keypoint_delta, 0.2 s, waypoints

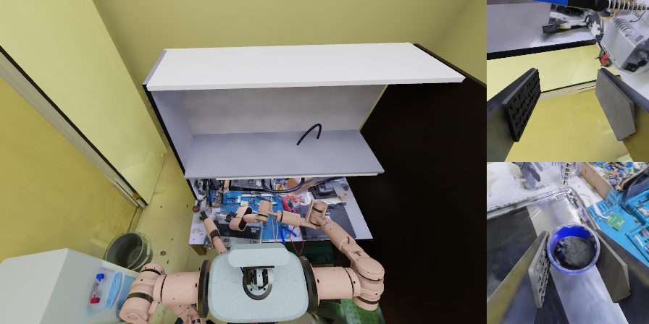R -116 1179 476, -63 71 31, 44 0 90, 35. L -259 1085 448, -52 28 81, 6 96 -29, 50. Camera 1241, -1 78 63, 100 1 0

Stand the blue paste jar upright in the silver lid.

R502501498502500503498500495 L500500500500505498499496501
